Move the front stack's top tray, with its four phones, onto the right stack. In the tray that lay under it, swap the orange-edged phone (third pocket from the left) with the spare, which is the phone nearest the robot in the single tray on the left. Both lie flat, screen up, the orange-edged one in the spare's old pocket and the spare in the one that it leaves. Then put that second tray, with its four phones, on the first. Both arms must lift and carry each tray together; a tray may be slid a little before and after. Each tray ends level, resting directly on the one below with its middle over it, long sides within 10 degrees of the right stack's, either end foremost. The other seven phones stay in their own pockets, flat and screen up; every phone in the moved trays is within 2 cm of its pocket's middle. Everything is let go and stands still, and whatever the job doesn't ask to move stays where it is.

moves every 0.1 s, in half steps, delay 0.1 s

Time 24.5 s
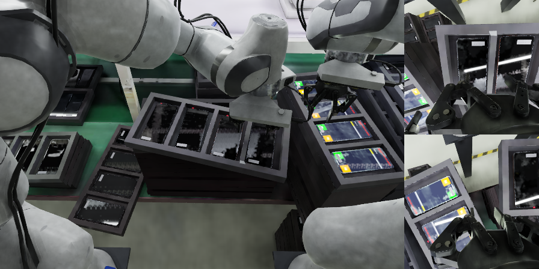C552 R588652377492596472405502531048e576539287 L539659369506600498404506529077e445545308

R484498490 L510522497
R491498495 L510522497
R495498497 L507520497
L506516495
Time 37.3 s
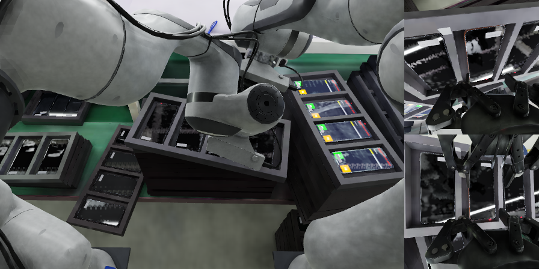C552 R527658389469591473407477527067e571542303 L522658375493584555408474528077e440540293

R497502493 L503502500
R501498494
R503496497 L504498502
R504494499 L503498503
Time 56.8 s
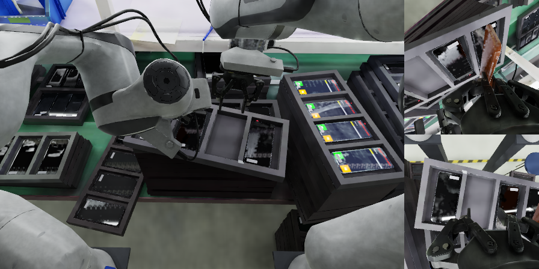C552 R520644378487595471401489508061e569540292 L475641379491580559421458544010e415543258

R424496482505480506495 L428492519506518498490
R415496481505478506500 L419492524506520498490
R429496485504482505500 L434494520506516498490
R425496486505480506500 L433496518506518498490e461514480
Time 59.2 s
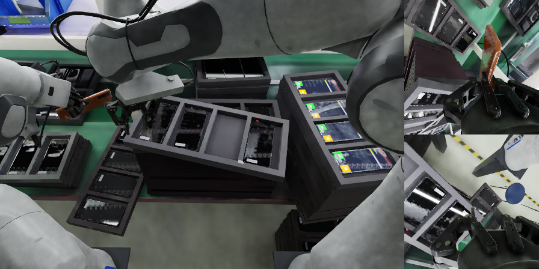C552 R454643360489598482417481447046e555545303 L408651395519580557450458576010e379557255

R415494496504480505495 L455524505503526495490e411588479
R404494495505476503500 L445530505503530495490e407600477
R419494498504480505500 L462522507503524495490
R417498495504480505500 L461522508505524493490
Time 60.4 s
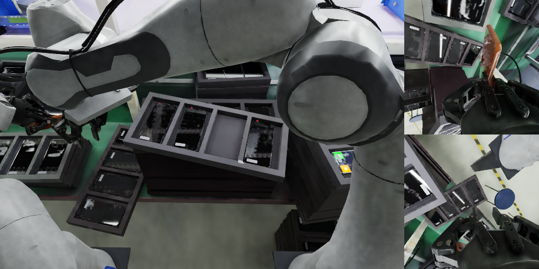C552 R425647353489599487436483425041e540556314 L379668393535581547476459588010e358584249

R444550504504482505500 L454528519505526493490
R444564504505480506500 L443536518503528495490
R453552505504484505500 L454528519502522493490
R453558505504484505500 L454530519504522492490
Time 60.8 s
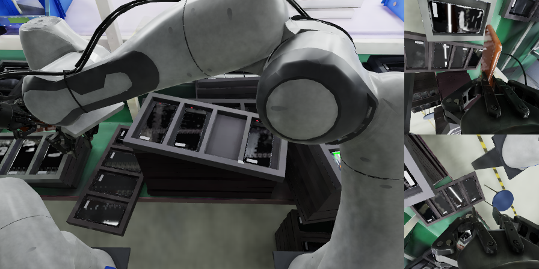C552 R419655351488599488443483419041e535561317 L369673392541580543485459590010e354592250

R451562506505482503500 L452534520503524495490
R447572507507480505500 L444540519503526495490
R455554508504484505500 L459530520503520495490
R454560506504484505500 L471532521503516495490
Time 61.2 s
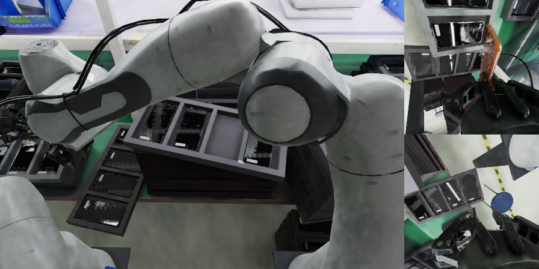C552 R413667349488599489452484414041e530567320 L359679392546580538496459591010e351599253

R451562509505482503500 L479536519503514495490
R446570510507480505500 L478542518502514496490
R453554509505486503500 L485532517502510496490
R452560508504484505500 L494530518502506496490
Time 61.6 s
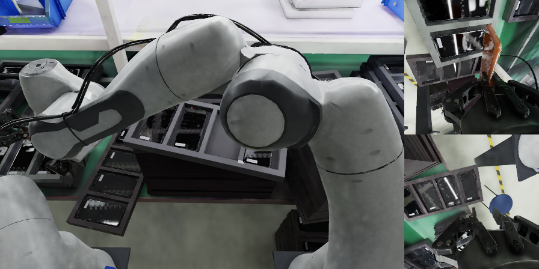C552 R408677348487599490459486410041e525573321 L354685393549579536500458591010e348603255

R451564509507484505500 L503528516
R446568510507482505500 L507530515
R453556509507486505500 L507526515
R455552511504486505500 L505520516
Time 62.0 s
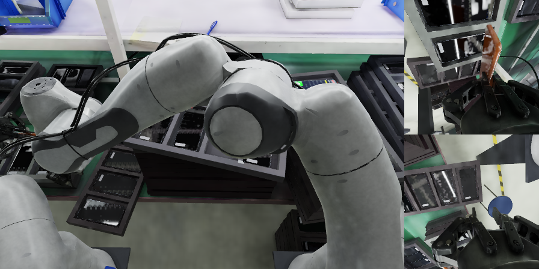C552 R404685347486599491466487407041e521579322 L354689393551578536500458591010e348606257

R459542513504488505500 L504514517
R461536516504490505500 L502510519
R464530516505490503500 L502508519
R468526515505492503500 L502508519
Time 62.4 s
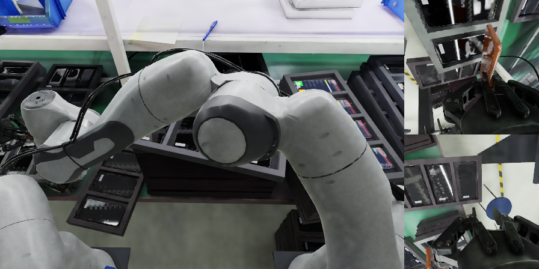C552 R400693345486599491472488405041e517585323 L354691393552578535500458591010e347607257

R471520515504494502500 L503508516
R477512516 L503508516
R478510518503496503500 L503506516
R478510518503496503500 L502506519
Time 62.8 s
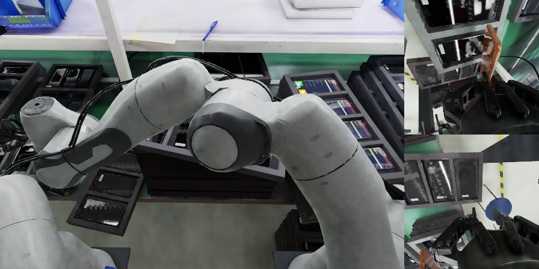C552 R398696345485599492475488404041e515588323 L354691392552578535500459591010e347607257

R478512518503496503500 L502504519
R478514515504496502500 L501504517
R481510515 L501502514
R481506515 L499502508
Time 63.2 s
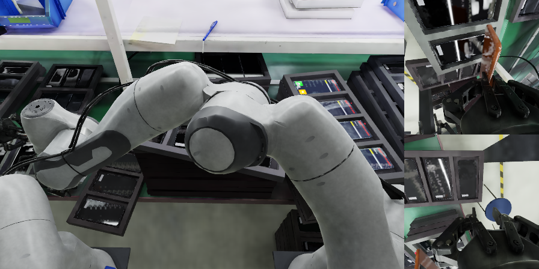C552 R397698345485599492477489403041e514590323 L354692394551578536502458591010e347608258

R484502515
R485498517
R487498518
R488498517
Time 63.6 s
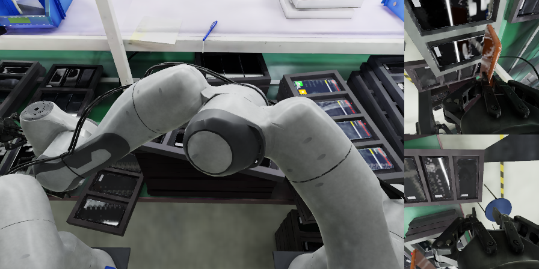C552 R396699345485599492477489403041e514591322 L354692395551578536502457590010e346609259

R490498516
R495500509
R498500504
hold
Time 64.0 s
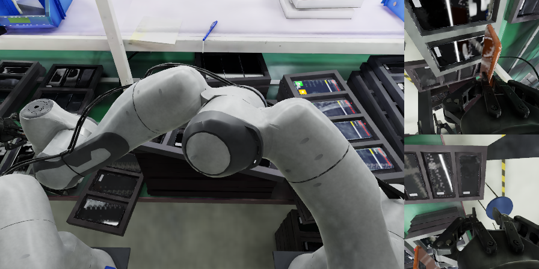C552 R395699347484598493477490403041e513592323 L354692395551578536501457590010e346609259

hold
R503498497
R504498499
R504498499
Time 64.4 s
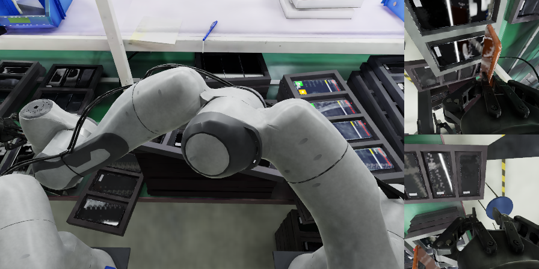C552 R394699347484599493477490403041e513593322 L354692395551578536501458591010e346609259

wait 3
L503498497
L503498497
L503498497
hold
hold
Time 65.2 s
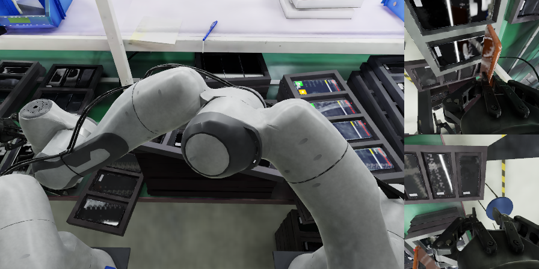C552 R395699347485599493477490403041e513593323 L354692395551578536501458591010e346609259

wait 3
R503512497e501504504
R508548491500498497500e497526512
R512598480e496556524
R514650460500500497500e495592535
R512684444e497622544
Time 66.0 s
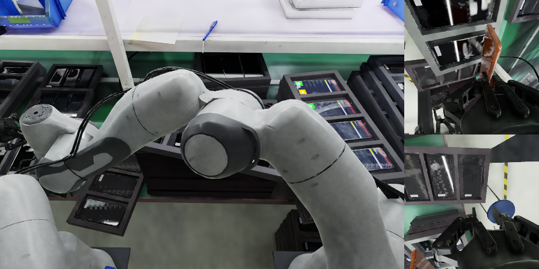C552 R397707346489599496480494402041e512598324 L354692395551578536501457590010e346609258

R504690435494504505500e502638544
R497672433489506512500e508638542
R487636442488510514500e512622534
R479588461490510516500e512594524
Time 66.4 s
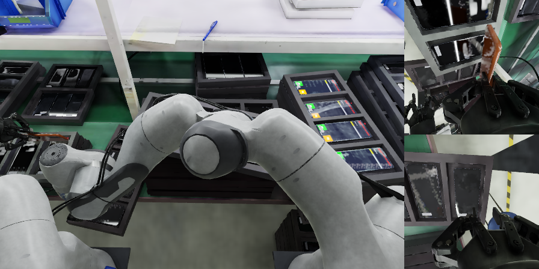C552 R402732338491600496481495402041e512611328 L354692395551578536501457590010e346609258

R474544477491510515500e508560514
R471512490494508512500
R472494494495506509500
R474490493495506509500
